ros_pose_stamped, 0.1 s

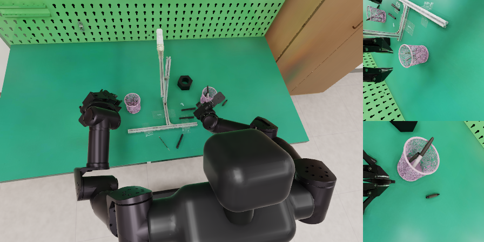R 550 -172 59, 46 -34 -82, -79 -58 -20, 10. L 574 318 205, 49 -37 -79, 75 65 16, 29. Camera 7 184 1154, 40 -17 -90, -15 -98 11
right_pose: {position: {x: 0.5495, y: -0.1719, z: 0.0590}, orientation: {x: 0.839, y: -0.454, z: 0.297, w: 0.042}}
right_gripper: {position: 0.0097}
left_pose: {position: {x: 0.5743, y: 0.3179, z: 0.2046}, orientation: {x: 0.416, y: 0.849, z: -0.063, w: 0.320}}
left_gripper: {position: 0.0288}

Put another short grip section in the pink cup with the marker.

right_pose: {position: {x: 0.5464, y: -0.1744, z: 0.1051}, orientation: {x: 0.758, y: -0.586, z: 0.284, w: -0.042}}
right_gripper: {position: 0.0000}
left_pose: {position: {x: 0.5744, y: 0.3180, z: 0.2048}, orientation: {x: 0.416, y: 0.849, z: -0.064, w: 0.321}}
left_gripper: {position: 0.0295}
